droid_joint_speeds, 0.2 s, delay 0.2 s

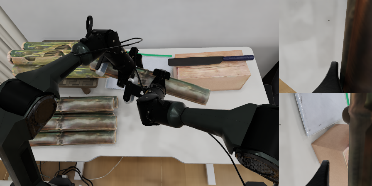R joints 58 115 -73 -62 51 26, 356 -20 252, 71 -14 -69, 65 -25 72, 84. L joints -27 116 -93 -14 56 -88, 398 62 251, 11 -33 -94, 92 -33 22, 67. Camera 0 1 855, 47 7 -88, 3 -100 -6

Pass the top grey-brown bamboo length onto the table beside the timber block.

[0.00, 0.00, 0.00, -0.02, 0.01, 0.02, 0.55, -0.01, 0.00, 0.00, -0.01, -0.01, 0.00, 0.55]
